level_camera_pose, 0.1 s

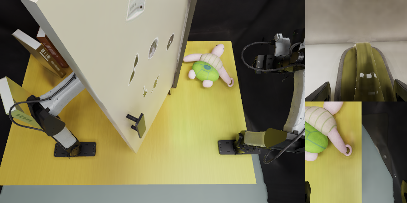R 451 708 437, -3 88 48, 100 2 2, 98. L -129 634 574, -2 25 97, 100 2 1, 65. Camera 1014, -1 93 37, 100 1 0
R613677359497588548600502502098 L468658394498525597600502501065

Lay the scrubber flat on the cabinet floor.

L469660399501524597600501498062
